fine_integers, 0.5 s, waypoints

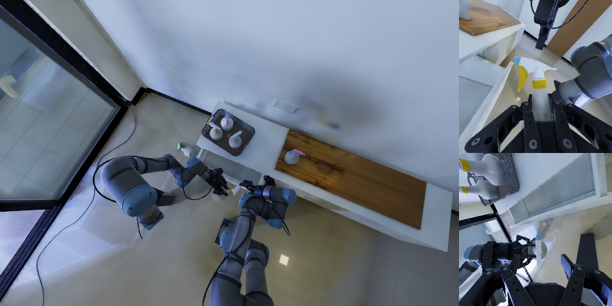R 292 -275 585, -9 64 -76, -36 -73 -58, 88. L 241 -185 507, -27 -84 -48, -85 -3 53, 36. Camera 205 -219 1640, 24 10 -96, 37 -93 0
29244,-27534,58525,-24193,4157,2773,8758,24137,-18481,50741,17059,-12088,3793,3639

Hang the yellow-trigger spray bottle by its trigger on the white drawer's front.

29315,-26591,57465,-24088,4038,3102,5560,24132,-18473,50727,17042,-12092,3798,0
